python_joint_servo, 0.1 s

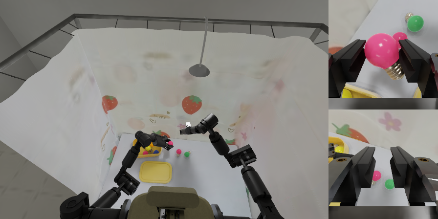R joints -17 93 54 -80 30 109 31, 571 -94 282, 52 14 -84, 24 -97 -1, 20. L joints 34 113 -67 -65 -26 86 26, 557 8 127, 30 -58 -76, -91 -42 -4, 42. Camera -85 19 1225, 67 4 -74, 5 -100 0
right.servo_j([-0.300, 1.617, 0.950, -1.402, 0.516, 1.909, 0.541])
right.gripper.move(0.020)
left.servo_j([0.587, 1.967, -1.171, -1.135, -0.452, 1.510, 0.453])
left.gripper.move(0.042)

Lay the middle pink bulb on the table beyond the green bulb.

right.servo_j([-0.218, 1.566, 1.012, -1.364, 0.580, 1.974, 0.460])
right.gripper.move(0.021)
left.servo_j([0.606, 2.008, -1.056, -1.060, -0.496, 1.334, 0.300])
left.gripper.move(0.039)
